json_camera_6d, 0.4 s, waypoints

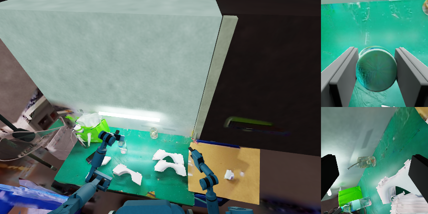R 244 362 1201, -31 -30 90, 30 87 40, 72. L -347 260 1276, 13 26 96, 97 15 -17, 32. Camera 1334, -1 -69 -72
{"right": {"position": [0.244, 0.362, 1.201], "rotation": [0.903, -0.390, 0.178, 0.298, 0.869, 0.396], "gripper": 0.072}, "left": {"position": [-0.347, 0.260, 1.276], "rotation": [0.191, -0.954, 0.230, 0.973, 0.153, -0.171], "gripper": 0.032}}

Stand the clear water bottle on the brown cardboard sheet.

{"right": {"position": [0.165, 0.344, 1.194], "rotation": [0.899, 0.019, 0.438, -0.133, 0.964, 0.231], "gripper": 0.072}, "left": {"position": [-0.325, 0.202, 1.210], "rotation": [0.233, -0.948, 0.217, 0.962, 0.191, -0.196], "gripper": 0.020}}
